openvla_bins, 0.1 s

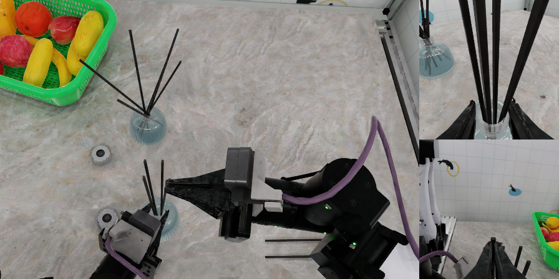R -40 57 449, -98 -16 -8, 12 -92 37, 3. L -91 127 640, 44 -66 61, 88 46 -13, 28. Camera 708, 9 -45 -89

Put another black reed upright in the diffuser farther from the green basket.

127 129 131 125 130 127 0 128 128 128 128 128 128 50
